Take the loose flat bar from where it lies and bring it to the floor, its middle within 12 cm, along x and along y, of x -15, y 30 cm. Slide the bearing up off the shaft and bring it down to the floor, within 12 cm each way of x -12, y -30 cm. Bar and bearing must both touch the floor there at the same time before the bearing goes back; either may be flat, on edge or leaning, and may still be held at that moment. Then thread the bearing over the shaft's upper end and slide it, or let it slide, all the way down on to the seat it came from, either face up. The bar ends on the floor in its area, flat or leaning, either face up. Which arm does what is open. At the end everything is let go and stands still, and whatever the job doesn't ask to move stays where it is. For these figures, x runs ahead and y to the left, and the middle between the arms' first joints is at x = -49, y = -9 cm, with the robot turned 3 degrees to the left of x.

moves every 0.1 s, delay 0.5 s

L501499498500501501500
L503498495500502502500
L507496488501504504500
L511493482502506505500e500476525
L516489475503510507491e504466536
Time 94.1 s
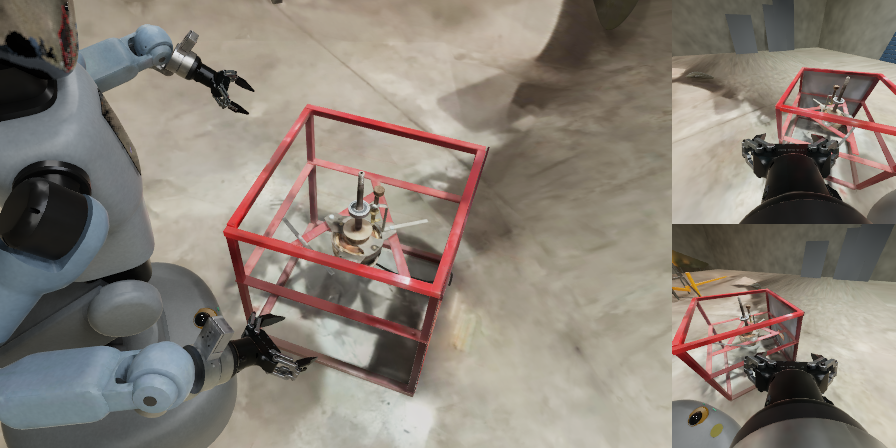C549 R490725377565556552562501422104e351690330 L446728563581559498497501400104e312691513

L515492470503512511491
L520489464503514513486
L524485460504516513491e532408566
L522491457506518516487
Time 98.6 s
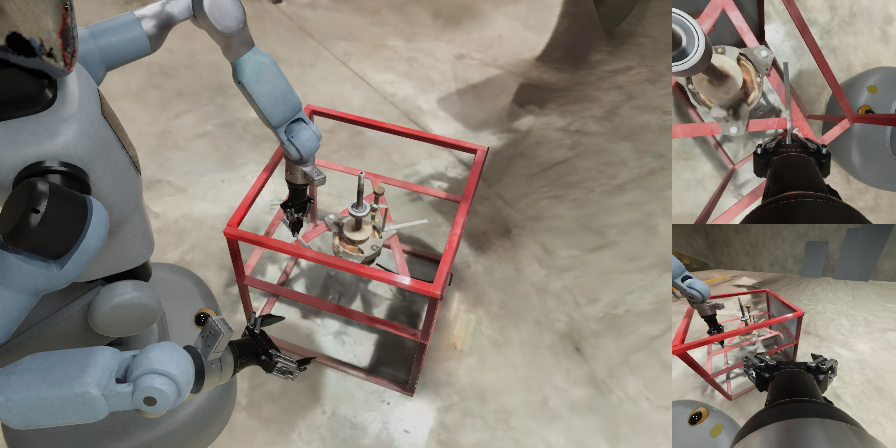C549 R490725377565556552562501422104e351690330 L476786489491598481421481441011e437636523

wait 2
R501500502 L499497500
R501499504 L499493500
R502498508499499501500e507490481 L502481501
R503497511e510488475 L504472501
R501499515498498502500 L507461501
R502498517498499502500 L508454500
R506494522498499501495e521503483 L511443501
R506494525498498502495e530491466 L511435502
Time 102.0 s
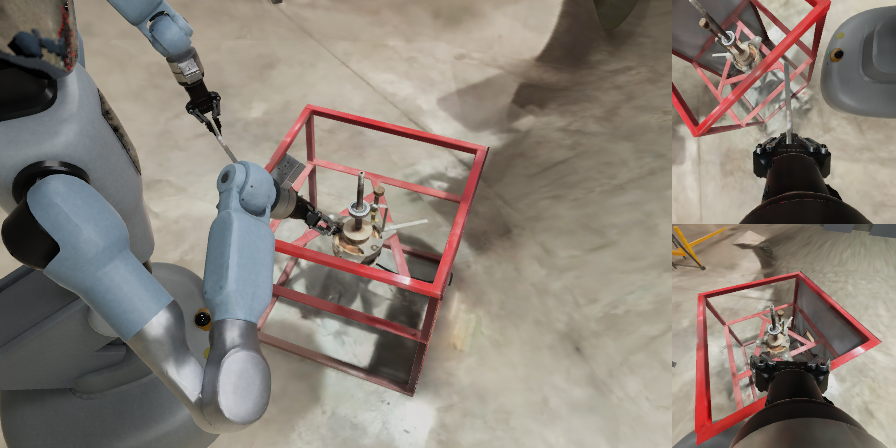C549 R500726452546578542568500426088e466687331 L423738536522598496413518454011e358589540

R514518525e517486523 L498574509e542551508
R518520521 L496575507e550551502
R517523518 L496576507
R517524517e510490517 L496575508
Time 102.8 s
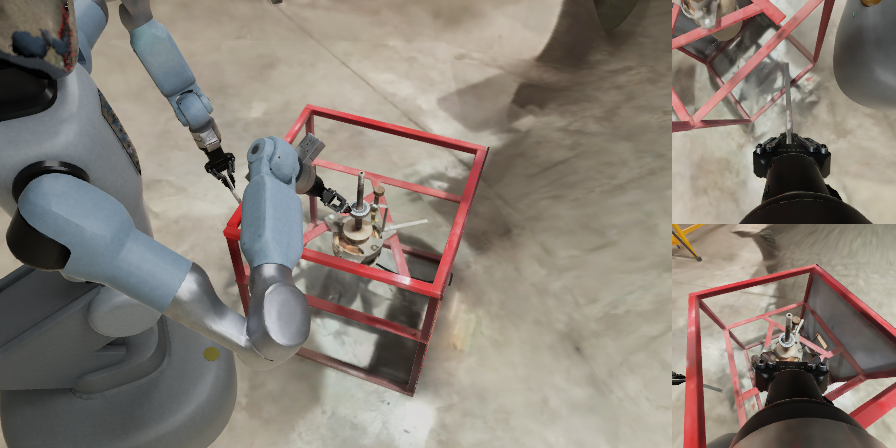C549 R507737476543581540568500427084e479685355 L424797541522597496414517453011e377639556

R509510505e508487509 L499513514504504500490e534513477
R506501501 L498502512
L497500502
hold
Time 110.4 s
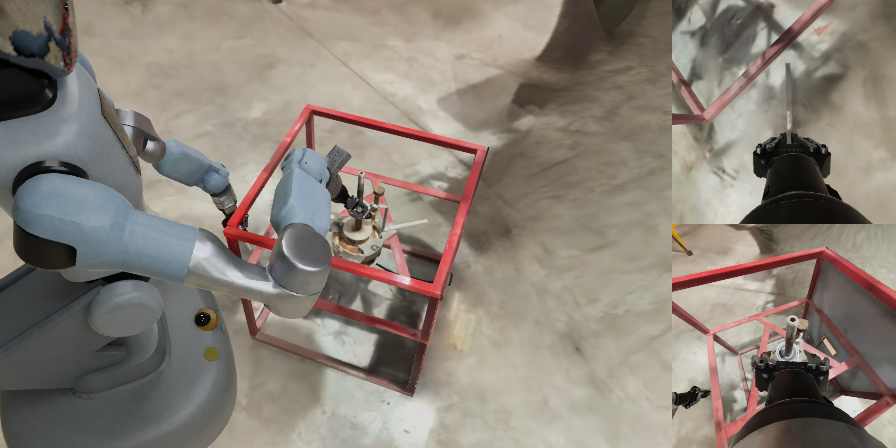C549 R520756488542582539568500426084e488670371 L425863546522597496413517453011e371716512

L502499501
L503499501
L503499501
L502499501
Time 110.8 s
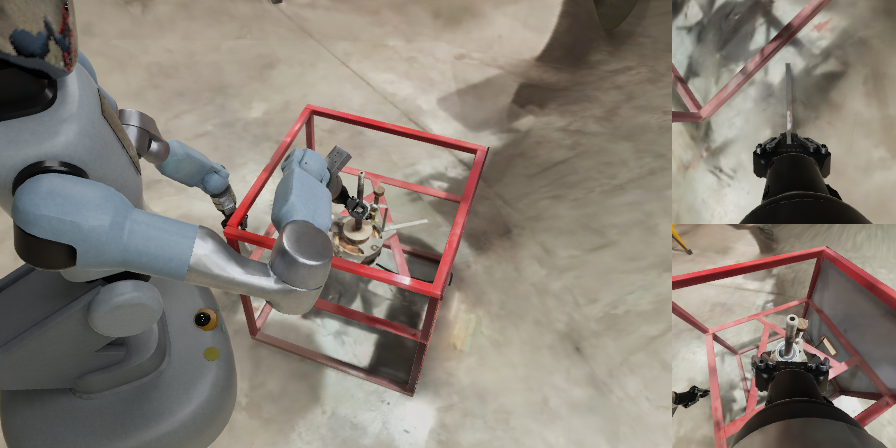C549 R520757488542582539568500427084e489669371 L424864547521598496414517453011e373716511

L502499501
L502499501
L502499502
L502499502
L501499501
L502499501
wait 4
R500501502500500501480 L501500501500500500516
R499502503500500501480 L501500501500500500516
R500501501500500500460 L501500500500500499513
R500501500500500500460
R500501500500500500460
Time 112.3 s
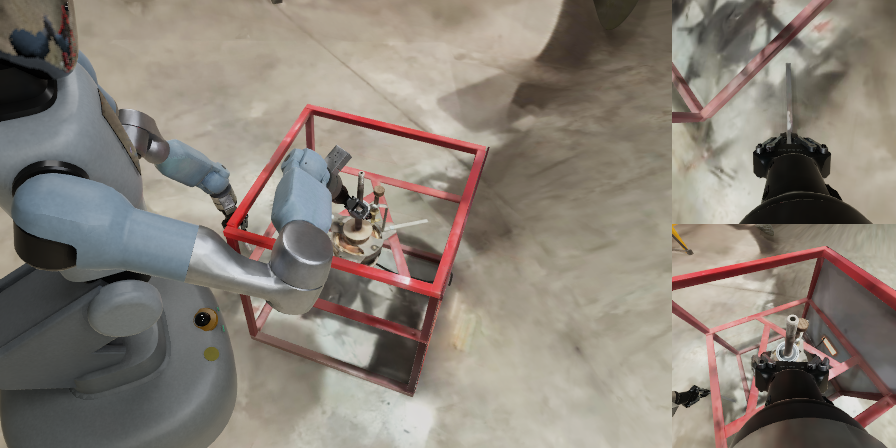C549 R520757488542582539568500427084e489669371 L424864547521598496414517453011e373716511

R500501500500500500467
R500501499500500500467
R500501499500500500467
hold
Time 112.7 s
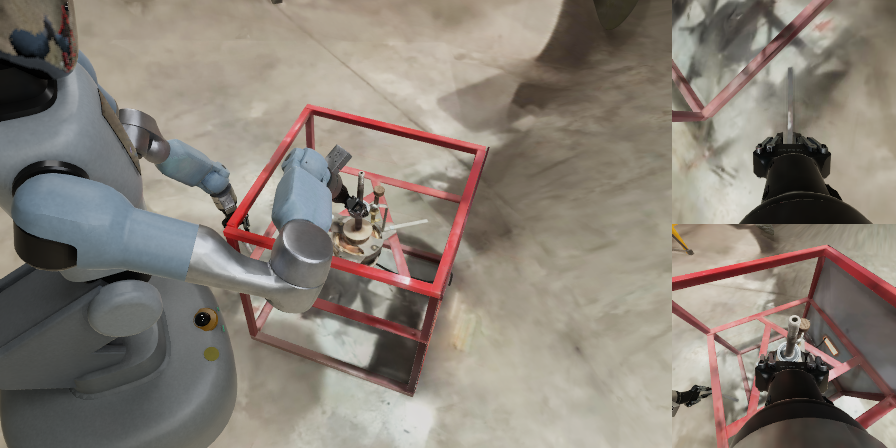C549 R520757488541582539568500427054e489669372 L425863547522597496414518453025e374716512

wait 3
R501497500 L501497500
R501494500 L501494500
R501484501 L500486500500500500509
R502475502 L500481500500500500509
R503464503 L503472501501500500515
R502460502 L504466500501500500510
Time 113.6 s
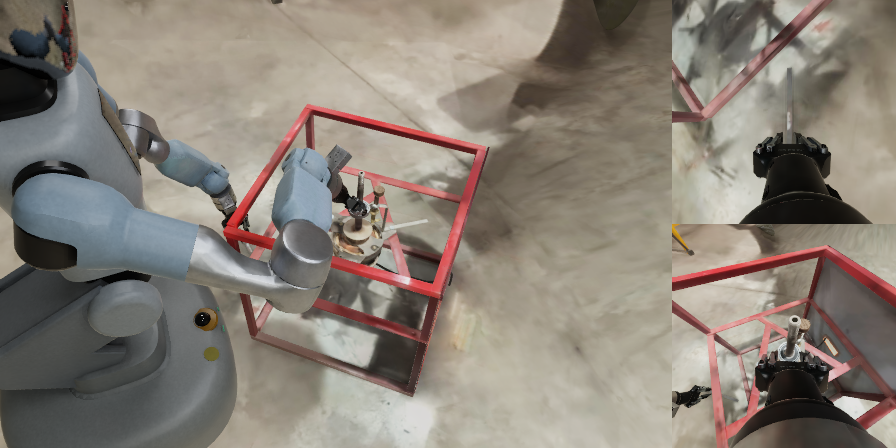C549 R520757489541582539568501427050e489669372 L424863547522597496414518453025e372716512

R502455503 L505457501502501499512
R501455504 L504452502503501499508
R502455503 L504448503504501500508
R501455503e506473500 L504446504504501500505
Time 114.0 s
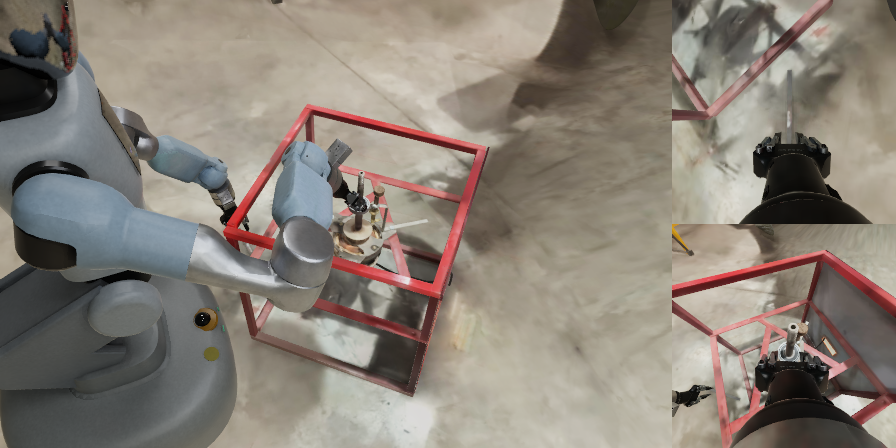C549 R519751488541583538568501426050e490666371 L423857548521598496414517452035e362714514

R502456502e506470500 L505447504504501500506
R501456503 L503449505504501500505
R501465499 L503456503503501500505
R500470497 L502462503503500500500
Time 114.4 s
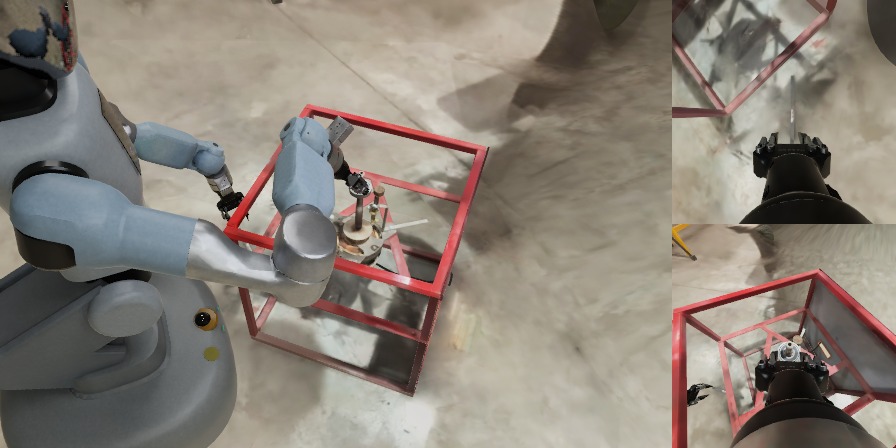C549 R520735488541583538568501426050e492659370 L423840550520598500414517453048e346709518

R497481485 L502470501
R493487478e500481479 L501476501501500501500
R489496467e497483469 L500485502
R487499462 L501490501
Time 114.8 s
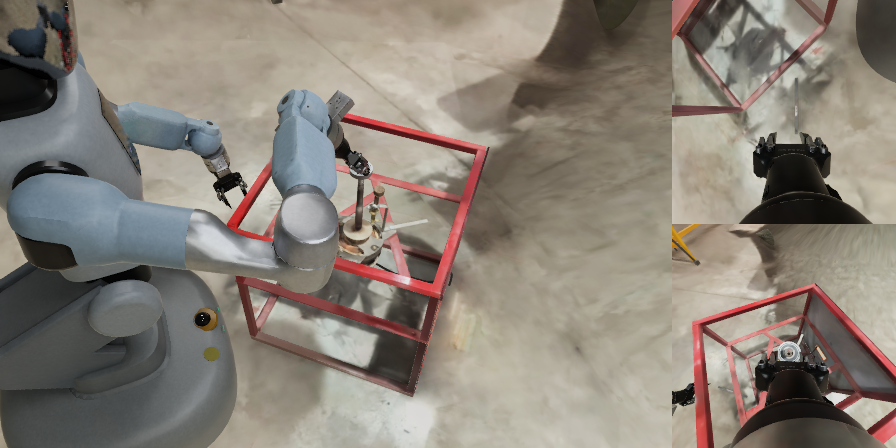C549 R520720488541583538568501426050e494650368 L423819552518598506413519454055e335701523

R482504452 L499496500
R479505447
R475508439
R473509436
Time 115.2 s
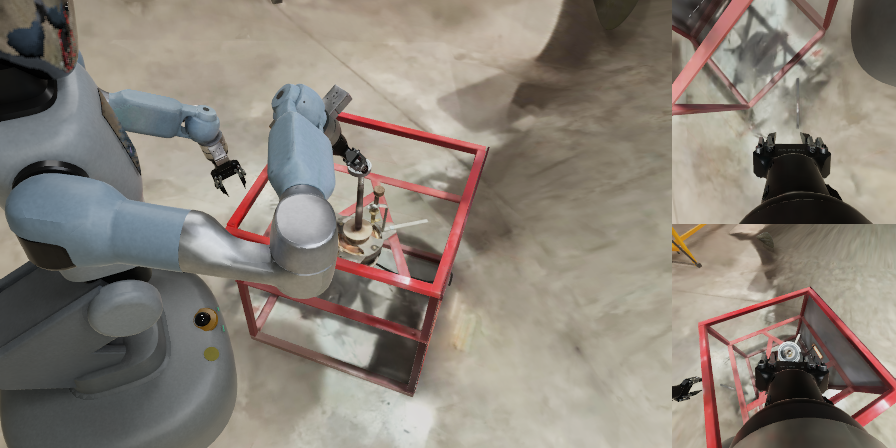C549 R518714481541583539567501426050e493645361 L424808554517598509413519455057e332696526

R472512435
R472515435
R472518436
R472520437
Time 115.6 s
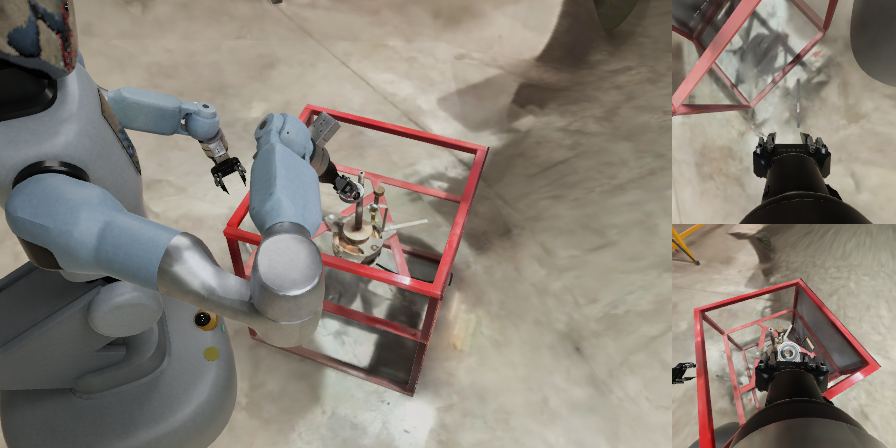C549 R511716456542582538567500426050e485643337 L424806554517598509413520455057e331695526

R475525444
R478529451
R482539460
R485547466
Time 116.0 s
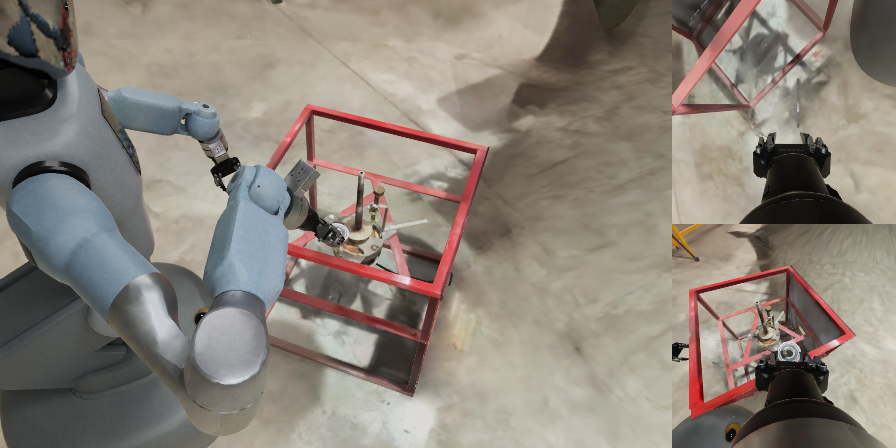C549 R504720432542582539568500426050e470643314 L424806554517598509413519455057e331695526

R488560475
R492568481
R493574489
R496576492e526537519
